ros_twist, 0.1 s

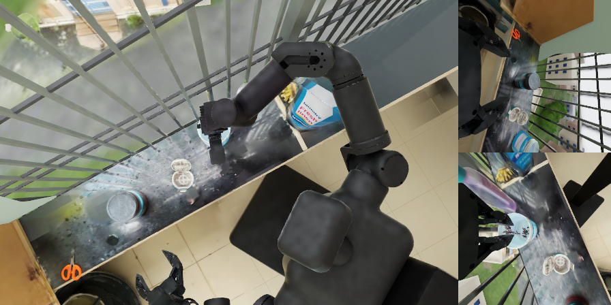R 441 -141 165, 7 -8 -99, 76 65 0, 25. L 375 349 230, 79 -19 -59, -26 -97 -4, 103. Camera 286 9 1407, 5 -8 -100, -85 -53 0

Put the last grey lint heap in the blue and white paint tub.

right_twist: {linear: {x: 0.012, y: 0.002, z: -0.090}, angular: {x: 0.00, y: 0.00, z: 0.00}}
right_gripper: {position: 0.000}
left_twist: {linear: {x: 0.025, y: -0.092, z: -0.049}, angular: {x: -0.01, y: -0.08, z: -0.21}}
left_gripper: {position: 0.094}
